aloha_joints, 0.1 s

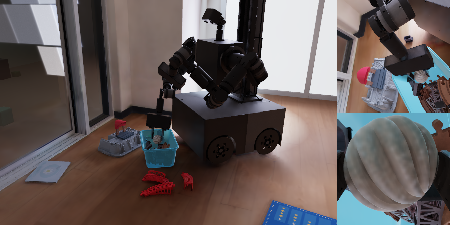R joints 147 -107 -4 45 58 -64 14, 409 -35 114, 14 12 -98, -81 58 -5, 60. L joints -142 -74 120 -94 -94 94 85, 380 139 527, -22 -81 -55, -64 54 -55, 86. Camera 944 1683 950, -32 -88 -34, -94 34 0
[-2.482, -1.297, 2.101, -1.644, -1.647, 1.641, 1.482, 1.00, 2.568, -1.866, -0.067, 0.780, 1.006, -1.109, 0.248, 0.69]

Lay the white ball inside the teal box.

[-2.474, -1.299, 2.107, -1.649, -1.645, 1.640, 1.480, 1.00, 2.548, -1.894, -0.084, 0.700, 1.024, -1.064, 0.206, 0.64]
